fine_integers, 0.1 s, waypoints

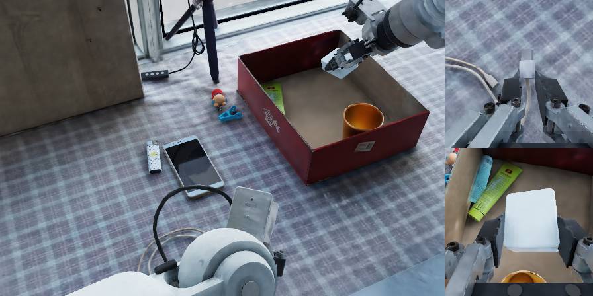R 623 -276 154, 61 12 -78, 19 -98 0, 42. L 377 3 40, 47 -38 -80, -65 -76 -1, 14. Camera 13 220 719, 63 -27 -72, -40 -92 0
62343,-27560,15418,-28985,-2850,-10066,4166,37682,270,3977,26213,-9701,8852,1385

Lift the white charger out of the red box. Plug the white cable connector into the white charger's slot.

57446,-26091,16052,-28136,-5180,-9926,0,38379,-1114,3710,25604,-11336,9353,0
